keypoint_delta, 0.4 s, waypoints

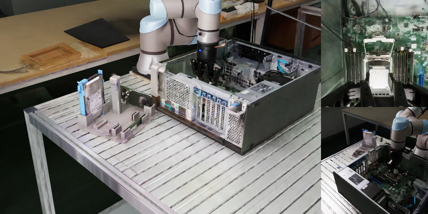R 166 620 1330, 0 100 0, 68 0 -74, 41. Camera 694, 0 47 88, 100 0 0

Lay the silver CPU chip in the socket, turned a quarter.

R500527500528500470474500529
